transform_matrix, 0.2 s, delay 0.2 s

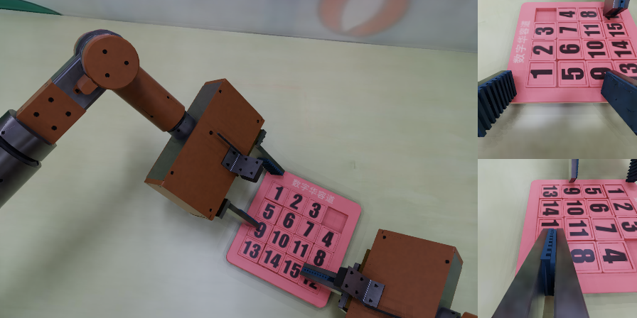R 282 -68 28, 37 68 -64, 88 -47 1, 0. L 396 -1 26, -32 -63 -71, -89 45 0, 79. Camera 242 41 556, 37 -2 -93, -1 -100 1
right matrix: 0.296 0.882 0.366 0.282 0.568 -0.470 0.675 -0.068 0.768 0.008 -0.640 0.028; gripper: 0.000
left matrix: -0.324 -0.891 -0.317 0.396 -0.635 0.453 -0.626 -0.001 0.702 -0.001 -0.712 0.026; gripper: 0.079

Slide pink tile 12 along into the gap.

right matrix: 0.293 0.883 0.367 0.279 0.569 -0.469 0.675 -0.071 0.768 0.011 -0.640 0.023
left matrix: -0.326 -0.891 -0.317 0.396 -0.635 0.455 -0.624 -0.001 0.700 -0.002 -0.714 0.026
